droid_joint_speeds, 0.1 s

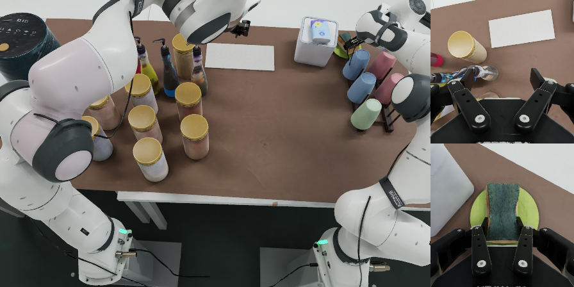R joints -28 47 22 -79 4 142 -46, 807 -509 40, 36 24 -90, 50 -86 -3, 46. L joints -37 2 -8 -99 24 120 -42, 545 27 345, 47 4 -88, -13 -98 -12, 82. Camera -196 18 1077, 44 2 -90, 5 -100 0

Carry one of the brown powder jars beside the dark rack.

[0.02, -0.01, -0.02, -0.01, -0.01, 0.02, 0.03, 0.75, 0.00, -0.01, 0.00, -0.01, 0.00, 0.02, -0.01, 0.06]
